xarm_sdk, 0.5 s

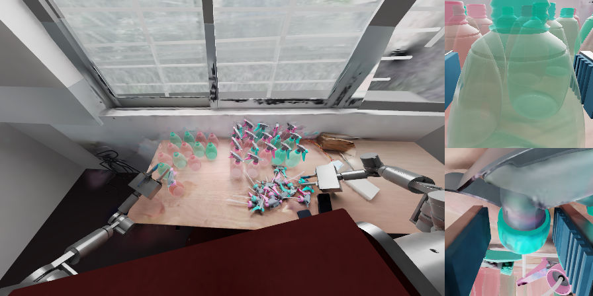R 276 -567 24, 32 58 -75, -88 48 0, 38. L 495 269 97, 78 -63 0, -63 -78 1, 64. Base. Head -11 51. Camera 60 -15 754, 61 -12 -78, -20 -98 0
right.set_servo_cartesian([275.7, -566.6, 24.2, -179.8, 41.3, -118.6])
right.set_gripper_position(441)
left.set_servo_cartesian([495.1, 269.3, 97.3, 107.7, -89.7, 33.3])
left.set_gripper_position(740)
base.move(0.0, 0.0, 0.0)
head.move(-11.4, 51.5)

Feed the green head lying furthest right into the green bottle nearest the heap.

right.set_servo_cartesian([274.8, -566.1, 20.4, -180.1, 41.5, -118.9])
right.set_gripper_position(246)
left.set_servo_cartesian([495.1, 269.2, 97.3, 108.4, -89.7, 32.5])
left.set_gripper_position(657)
head.move(-11.3, 51.4)
